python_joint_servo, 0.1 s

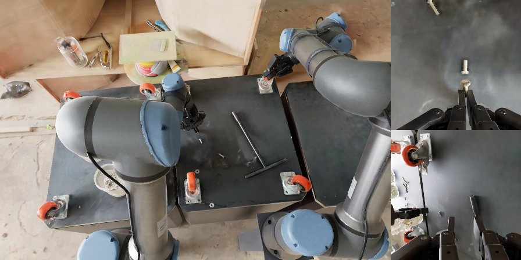R joints -99 -129 -82 -80 132 -22, 620 -342 200, -15 70 -70, -1 -71 -70, 24. L joints -101 -122 -114 -41 74 151, 467 -19 64, -16 -23 -96, -33 93 -17, 5. Camera -16 11 1074, 43 -3 -90, -10 -100 -2
right.servo_j([-1.735, -2.244, -1.438, -1.394, 2.298, -0.381])
right.gripper.move(0.024)
left.servo_j([-1.771, -2.125, -1.986, -0.721, 1.300, 2.628])
left.gripper.move(0.005)

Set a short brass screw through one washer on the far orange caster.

right.gripper.move(0.025)
left.servo_j([-1.521, -2.141, -1.887, -0.870, 1.146, 2.359])
left.gripper.move(0.000)
